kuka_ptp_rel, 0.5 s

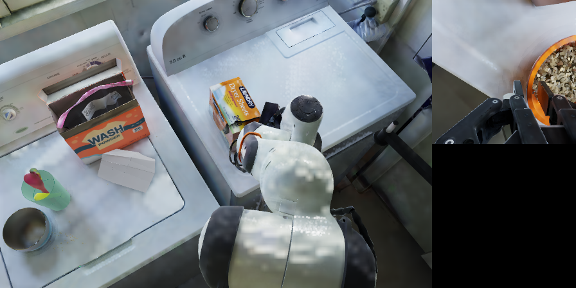R joints -37 22 -7 -122 3 157 94, 446 -437 47, 13 -15 -98, 63 -75 19, 24. Camera 134 -20 1041, 39 -21 -90, -47 -88 0

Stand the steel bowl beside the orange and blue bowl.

PTP_REL {A1 0.58, A2 -3.92, A3 -0.30, A4 -0.92, A5 -0.91, A6 -2.75, A7 0.11}
GRIP(24.4)
